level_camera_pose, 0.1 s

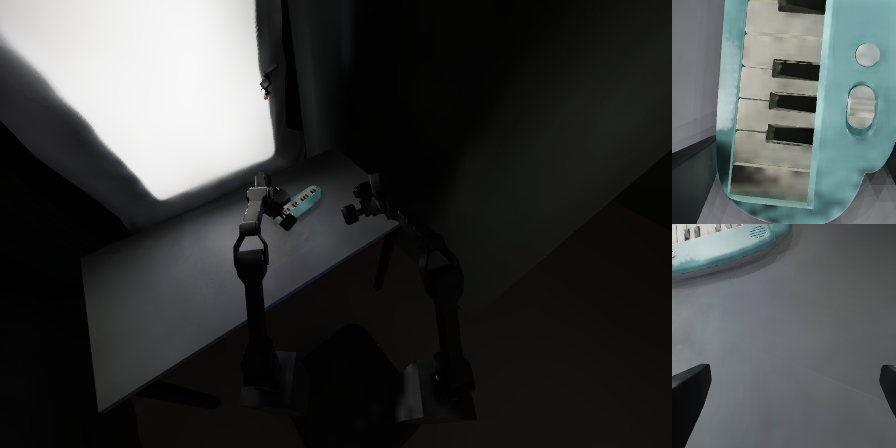R 65 732 648, -46 71 54, 82 12 56, 86. L -235 836 702, 16 90 41, 76 15 -63, 79. Camera 863, -1 78 62, 100 1 0
R516683412454571554582512556086 L441709426516590541576515437079

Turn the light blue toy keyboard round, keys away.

R517683412454571554582511555086 L442709426517590540571517432038
